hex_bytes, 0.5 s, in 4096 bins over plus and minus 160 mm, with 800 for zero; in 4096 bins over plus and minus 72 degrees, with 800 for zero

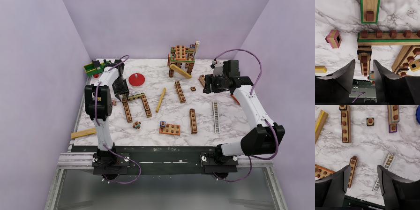R 313 729 510, -22 78 58, 96 9 25, 61. L -199 867 530, 1 100 4, 95 -2 31, 39. Camera 939, 2 87 48, 100 -2 0

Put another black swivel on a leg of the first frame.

8008008008008008004D47F681C819801881878FFF
